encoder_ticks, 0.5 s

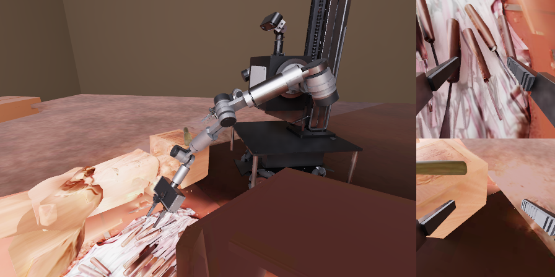R joints 65 -70 -69 -138 28 65 2, 317 -399 294, 79 0 -62, 0 -100 0, 92. L joints -150 -105 55 21 -70 -40 70, 600 267 53, 57 23 -79, 49 -87 10, 65. Camera 436 1045 702, -10 -93 -34, -99 10 0
2788,1256,1266,477,2369,2782,2071,92,337,852,2674,2291,1251,1593,2845,65

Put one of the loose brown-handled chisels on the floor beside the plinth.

2788,1256,1266,477,2369,2782,2071,92,346,849,2673,2275,1250,1595,2851,34
